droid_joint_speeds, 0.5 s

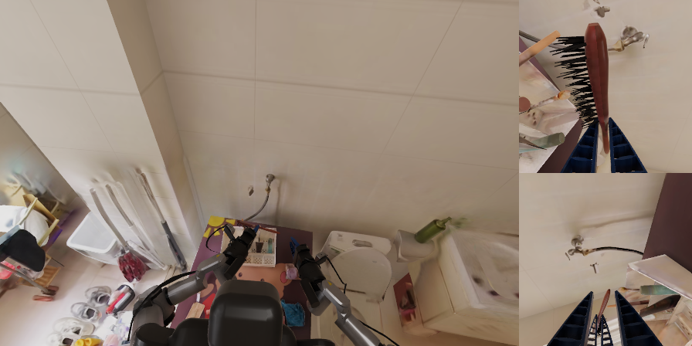R joints -6 -61 23 -126 7 29 68, 479 -191 206, 91 33 -26, -29 3 -96, 26. L joints -41 28 -45 -109 -8 50 -43, 533 -33 211, 87 -40 -29, 20 -26 94, 11. Camera -69 -50 1229, 68 2 -73, 6 -100 3

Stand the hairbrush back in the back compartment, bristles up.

[0.01, -0.01, -0.02, 0.01, -0.01, -0.03, 0.00, 0.74, -0.88, 0.30, -0.34, 0.32, 0.92, 0.10, 0.87, 1.00]
